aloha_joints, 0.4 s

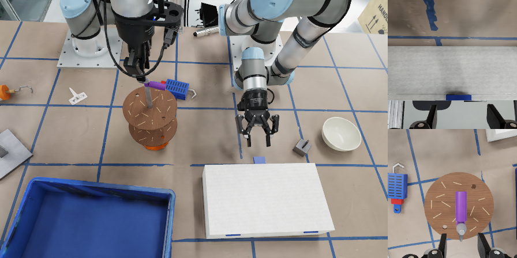R joints 110 -87 85 -88 -90 -60, 444 -76 344, 0 0 -100, 98 -18 0, 40. L joints -84 -134 -146 82 86 181, 523 269 102, 94 2 -34, -2 100 0, 60. Camera 878 10 813, -50 6 -86, 2 100 6
[-1.462, -2.336, -2.553, 1.430, 1.493, 3.154, 0.68, 1.923, -1.524, 1.479, -1.541, -1.578, -1.048, 0.45]

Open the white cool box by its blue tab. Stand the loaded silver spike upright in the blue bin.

[-1.462, -2.339, -2.550, 1.429, 1.490, 3.154, 0.68, 1.923, -1.525, 1.517, -1.580, -1.578, -1.048, 0.45]
